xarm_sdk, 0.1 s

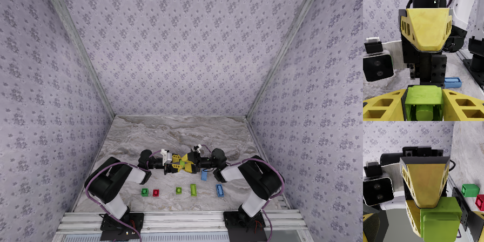R 228 5 171, -3 100 0, 0 0 -100, 83. L 231 13 168, 1 -100 0, -100 -1 0, 31. Camera -119 37 875, 68 -3 -73, -2 -100 3
right.set_servo_cartesian([228.1, 5.5, 171.3, -90.0, 0.1, 1.5])
right.set_gripper_position(762)
left.set_servo_cartesian([230.7, 13.2, 167.6, -157.0, -89.8, -112.5])
left.set_gripper_position(283)

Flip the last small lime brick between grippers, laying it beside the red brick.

right.set_servo_cartesian([227.4, -3.3, 162.8, -91.2, 1.4, 1.7])
right.set_gripper_position(768)
left.set_servo_cartesian([230.7, 22.3, 163.7, -228.5, -88.7, -40.5])
left.set_gripper_position(187)
